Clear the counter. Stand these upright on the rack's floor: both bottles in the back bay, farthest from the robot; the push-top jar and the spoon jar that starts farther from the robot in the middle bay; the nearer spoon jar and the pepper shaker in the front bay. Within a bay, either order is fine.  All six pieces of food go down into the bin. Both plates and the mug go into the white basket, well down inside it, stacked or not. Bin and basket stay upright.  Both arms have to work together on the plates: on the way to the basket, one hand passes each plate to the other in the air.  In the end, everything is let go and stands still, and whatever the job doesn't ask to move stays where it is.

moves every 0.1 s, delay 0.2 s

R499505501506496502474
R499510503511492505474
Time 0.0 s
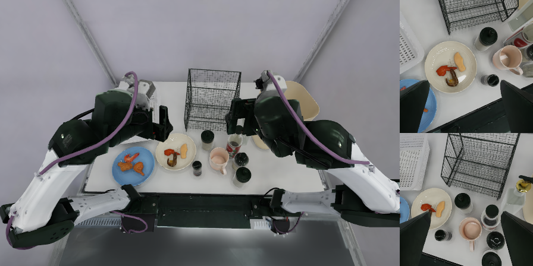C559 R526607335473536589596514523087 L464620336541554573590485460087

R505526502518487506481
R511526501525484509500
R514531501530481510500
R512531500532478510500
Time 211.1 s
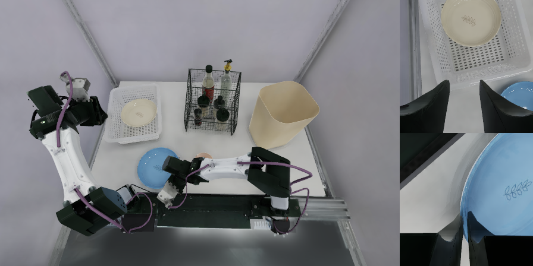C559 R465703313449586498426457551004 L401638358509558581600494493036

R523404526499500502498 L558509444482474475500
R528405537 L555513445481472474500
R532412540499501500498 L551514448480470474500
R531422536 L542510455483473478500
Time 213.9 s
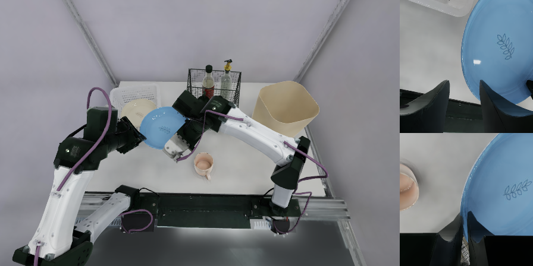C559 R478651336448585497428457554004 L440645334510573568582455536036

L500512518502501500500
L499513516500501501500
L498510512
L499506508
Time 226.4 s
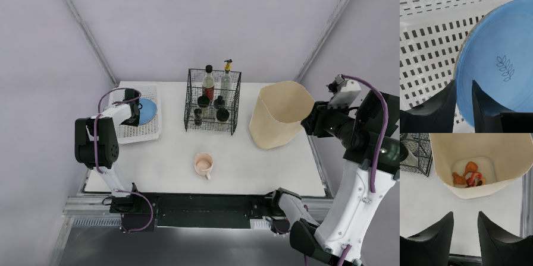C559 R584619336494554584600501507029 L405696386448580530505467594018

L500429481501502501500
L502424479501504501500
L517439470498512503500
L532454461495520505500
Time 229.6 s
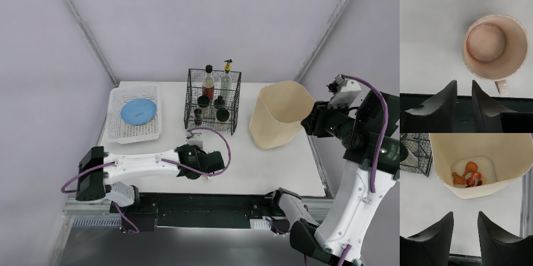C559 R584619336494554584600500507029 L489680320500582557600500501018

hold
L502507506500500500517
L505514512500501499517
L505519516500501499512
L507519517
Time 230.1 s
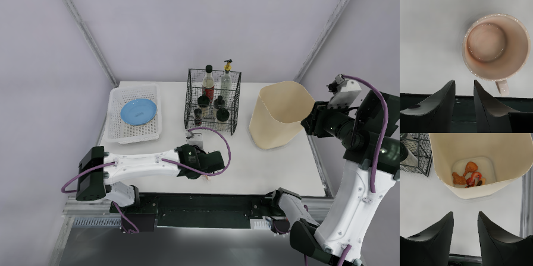C559 R584619336494554584600500507029 L489681321499583556600501501028

L509516515501501496500
L507519514501501497500
L505517513501501498500
L504515513
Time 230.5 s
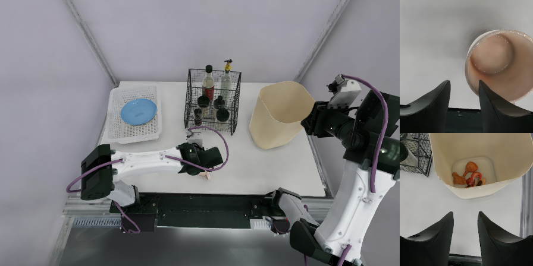C559 R584619336494554584600500507029 L488687325497583556600503501034

L504509509
L506504506501501497500
L508500503501501497500
L507499502501501497500
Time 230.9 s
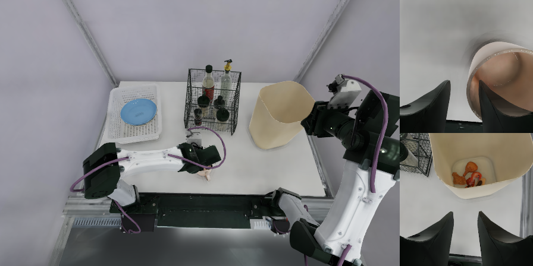C559 R584619336494554584600500507029 L487692328496583556600503502034

L506499502
L506499502
L505499502
L504499501
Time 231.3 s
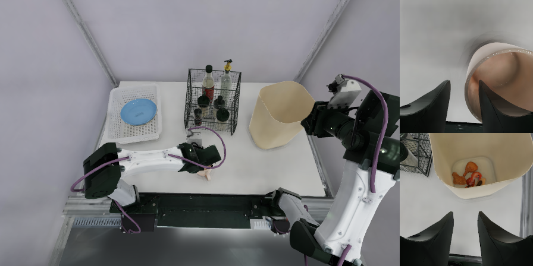C559 R584619336494554584600500507029 L488692328498583556600502501034

L502499500
hold
hold
hold
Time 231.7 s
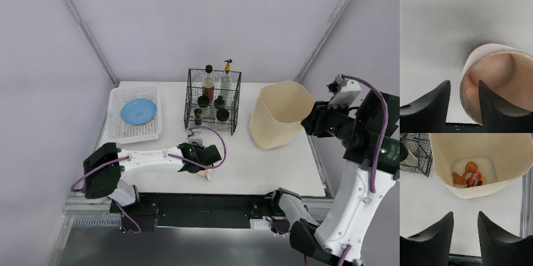C559 R584619336494554584600500507029 L489692329499583556600501500034

L500499500500499500466
L500500500500499500466
L500500500500499500479
hold
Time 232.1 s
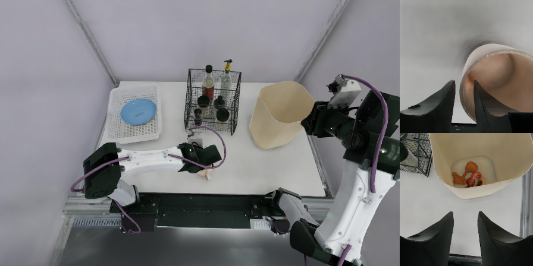C559 R584619336494554584600500507029 L489692329499583556600501500014

hold
hold
L496486498500500502496
L492473497499500504496
L489456500499500504496
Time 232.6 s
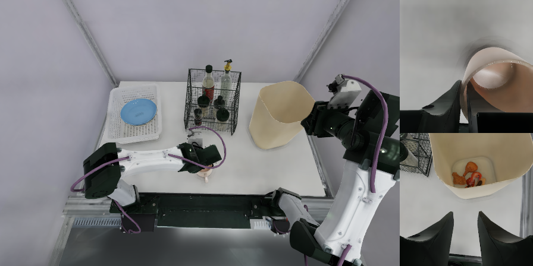C559 R584619336494554584600500507029 L489692329499583556600501501005

L490442505
L477437517500497499496
L462436528500495499496
L447440538499494500496
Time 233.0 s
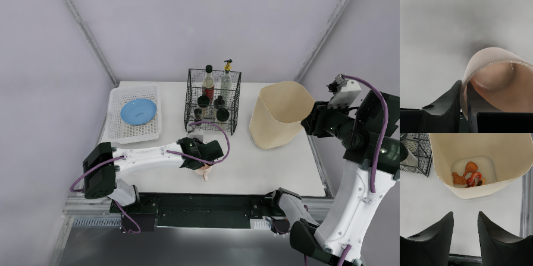C559 R584619336494554584600500507029 L488683329496583555600504501005

L443444541499494500496
L444447540499496500496
L447448538499497500496
L448448539500498499496
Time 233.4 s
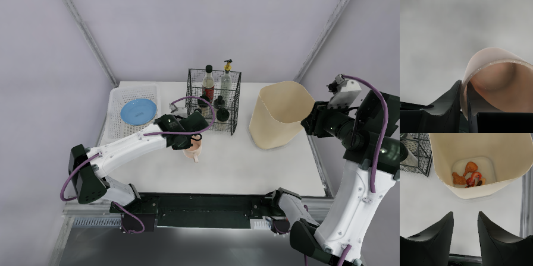C559 R584619336494554584600500507029 L473667343490584554599502515005

L449450541501498499496
L446460545501498499496
L445471549501498500496
L443486551500498500496
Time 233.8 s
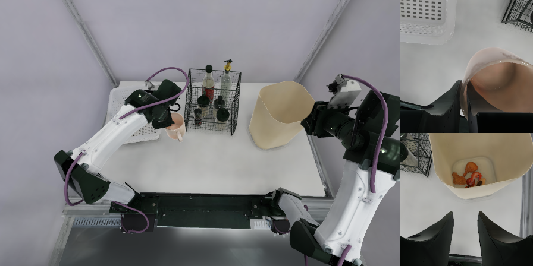C559 R584619336494554584600500507029 L456652358486583554597500526005

L443493552500498500496
L444498553502498499496
L445500557505497499496
L444503558506497499496
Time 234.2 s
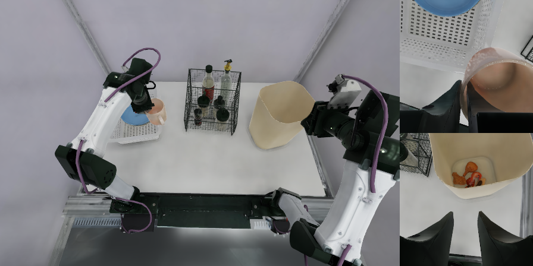C559 R584619336494554584600500507029 L435650373479585548593502537005

L443504559506497499496
L445501557506497499496
L448498553506497500496
L460490545507498500496
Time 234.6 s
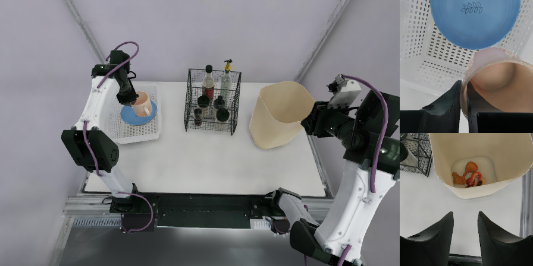C559 R584619336494554584600500507029 L415655387474586544589503546005

L469485538508499501496
L484484524507501501496
L494486513505502500496
L500489505503503500496
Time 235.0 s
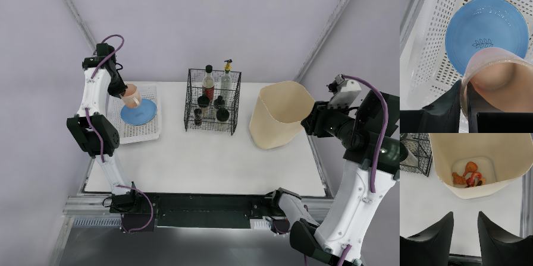C559 R584619336494554584600500507029 L401656400471585544585502552005

L501490505503503500496
L501491505503502500496
L500491505503502500496
L500492505503502500496
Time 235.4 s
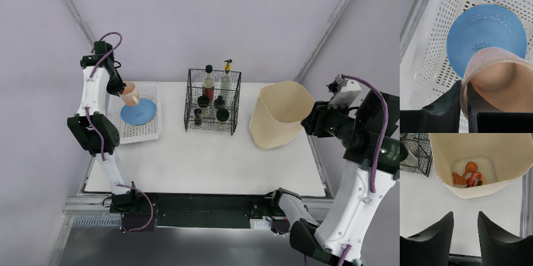C559 R584619336494554584600500507029 L400655401471584545585502552005

L500495504
L500498502
L499499502
L499499502
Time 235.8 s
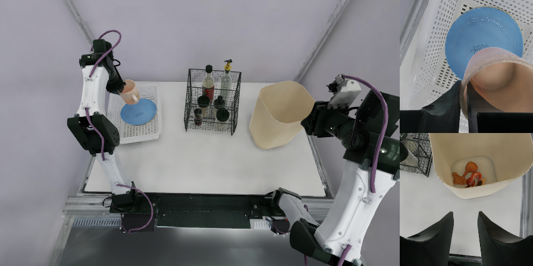C559 R584619336494554584600500507029 L400653402472584547586501551005

L499499501
L499499501
L499499501
hold
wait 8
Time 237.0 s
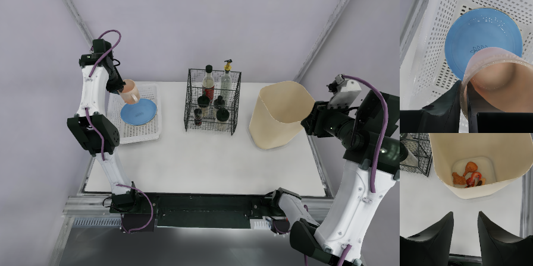C559 R584619336494554584600500507029 L400653403472583548586500550005

hold
L497513505501495502496
L494525510502491503496
L493544512501488504496
L495553511501488504496
L497556510501491503496
L501556509502494503496
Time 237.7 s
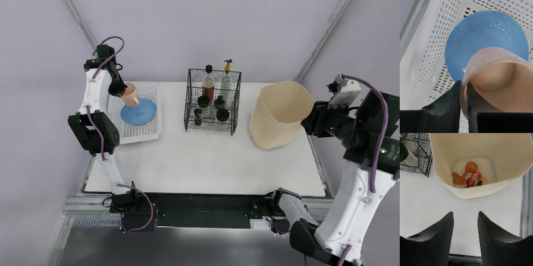C559 R584619336494554584600500507029 L398662404468583545583502556005

L503548508503497502496
L504544506503498502496
L504533504502499501496
L504527502500499501496
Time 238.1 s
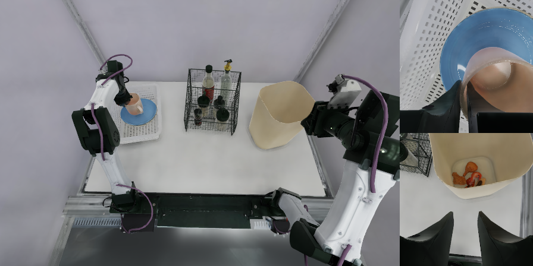C559 R584619336494554584600500507029 L397679404464584541580504560005

L504518501
L504513500
L504511498
L505510497
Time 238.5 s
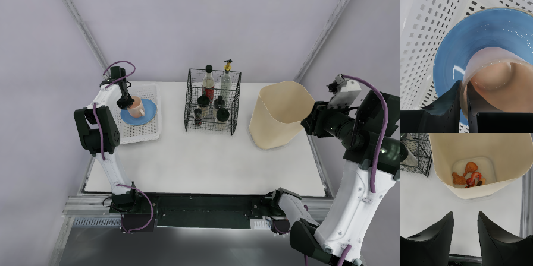C559 R584619336494554584600500507029 L397685405464583543580503560005

L505510496
L505510496
L504510496
L503507497
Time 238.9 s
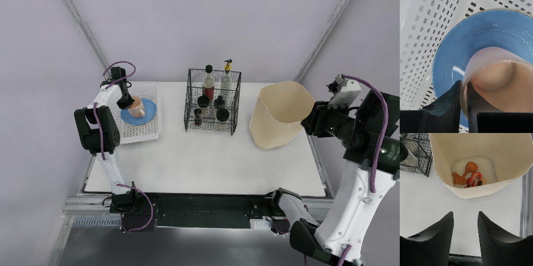C559 R584619336494554584600500507029 L397686405464583543580503560005

L501505497
L501505497
L501505497
L501505497
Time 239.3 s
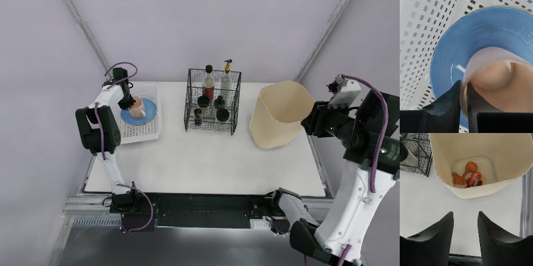C559 R584619336494554584600500507029 L398687405463583542579504561005

L501505497
L501504497
L501504497
L500504497
L500504497
L500504497
L500504497
L500504497
L500504497
L500503497499500500526
L501503497499500500526
L501502498499500500522
L500491503
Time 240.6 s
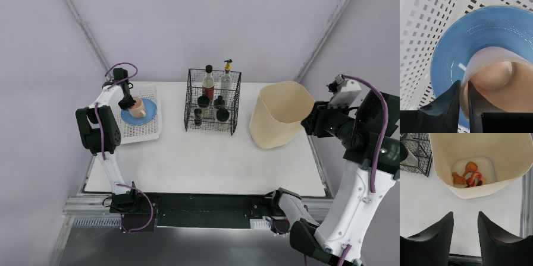C559 R584619336494554584600500507029 L398689404463583541579505561018

L499483507505500501500
L499483507505500501500
L499483507505500501500
L500473504504501501500
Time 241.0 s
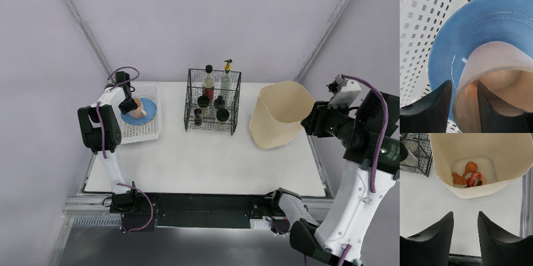C559 R584619336494554584600500507029 L399692403463585537579507561030

L500464500502501500500
L501449500503502500500
L502439500504504500500
L503435485508514502500
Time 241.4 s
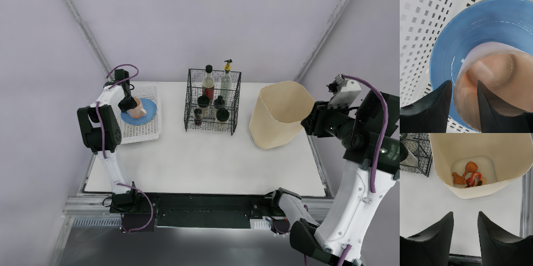C559 R584619336494554584600500507029 L399690404463585538579507561030

L504435470512523503500
L506438447514531503500
L506438441518536502500
L503441440520539501500
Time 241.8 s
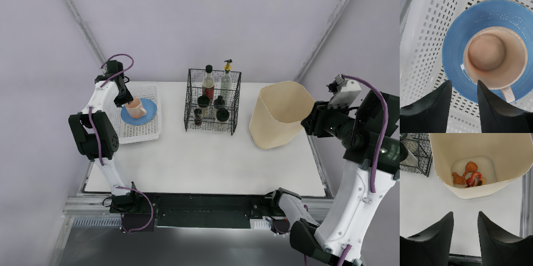C559 R584619336494554584600500507029 L400671398467582548586504551030

L505447440520542501500
L508453443519542501500
L511457445519542501500
L508466456515534501500
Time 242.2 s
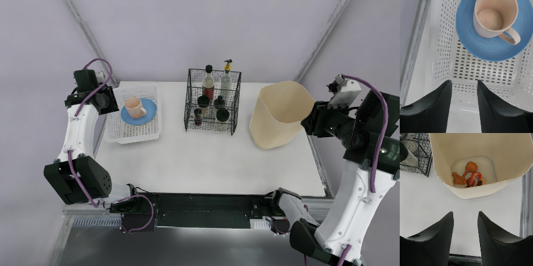C559 R584619336494554584600500507029 L399651376484570570597499524030

L505475465511527501500
L509490482505520499500
L510498494502515498500
L511499501502511498500
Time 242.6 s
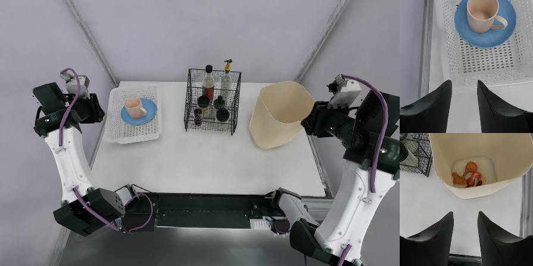C559 R584619336494554584600500507029 L396638361499557582600501501030

L508497504503508498500
L506497504503506498500
L504497504502505498500
L504498504502505499500
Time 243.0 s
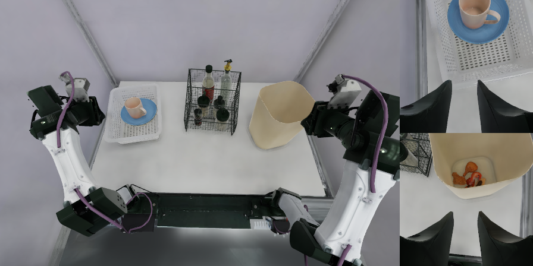C559 R584619336494554584600500507029 L398638359505557582600500493030

L501499503501503499500
L499501502
L498501502
L498501501
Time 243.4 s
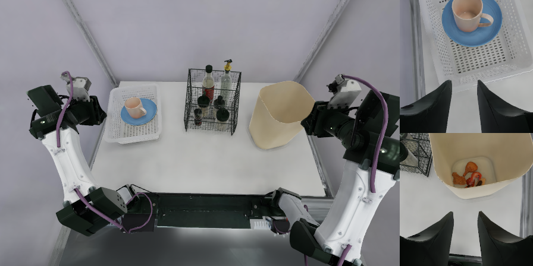C559 R584619336494554584600500507029 L400637360510556582599499488030

hold
hold
hold
hold
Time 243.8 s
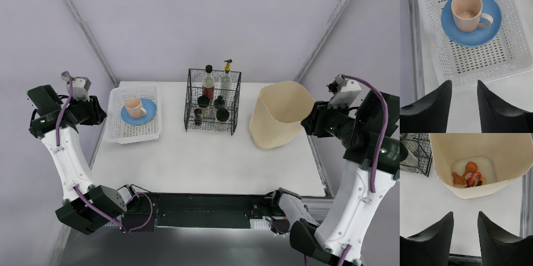C559 R584619336494554584600500507029 L400638360511556582599498488030

hold
hold
hold
hold
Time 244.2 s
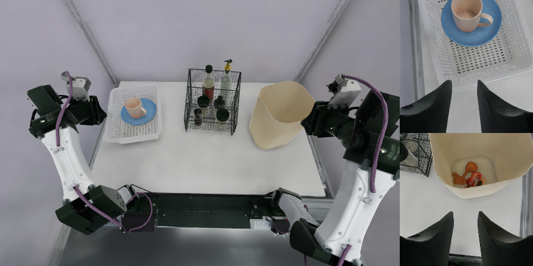C559 R584619336494554584600500507029 L400638360511556582599498488030

hold
hold
hold
hold
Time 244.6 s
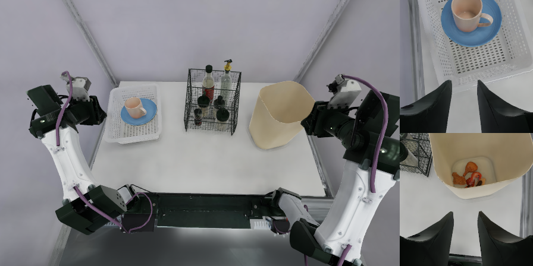C559 R584619336494554584600500507029 L400638360511556582599498488030

hold
hold
hold
hold
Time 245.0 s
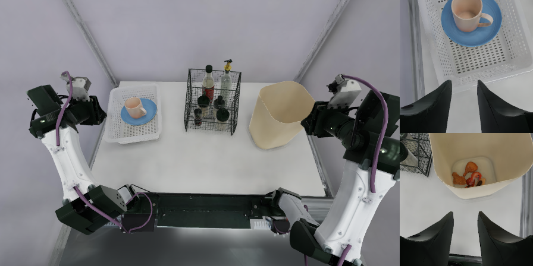C559 R584619336494554584600500507029 L400638360511556582599498488030

done
